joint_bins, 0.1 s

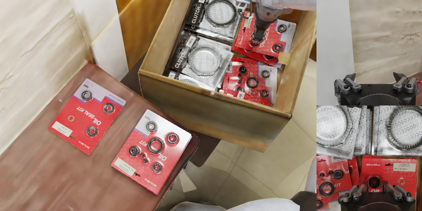R joints -122 -41 30 76 84 -24 -30, 422 -579 -108, 4 -12 -99, 58 -80 13, 27. L joints 99 -63 -73 -134 -41 34 21, 421 341 152, 94 -23 -27, -24 -97 1, 90. Camera 148 32 857, 28 -22 -94, -61 -79 0

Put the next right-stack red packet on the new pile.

132 123 130 129 131 123 126 38 128 128 128 128 128 128 128 255
